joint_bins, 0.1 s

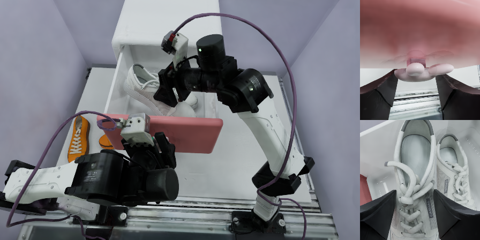R joints 46 109 145 -60 -21 -1, 285 70 443, 34 86 -39, 90 -42 -13, 55. L joints -90 78 102 -87 -63 -85, 139 61 373, 89 -21 -42, -4 -92 38, 56. Camera -89 15 894, 52 0 -85, 4 -100 2

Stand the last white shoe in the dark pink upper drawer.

130 129 124 124 131 125 42 128 128 128 128 128 128 142
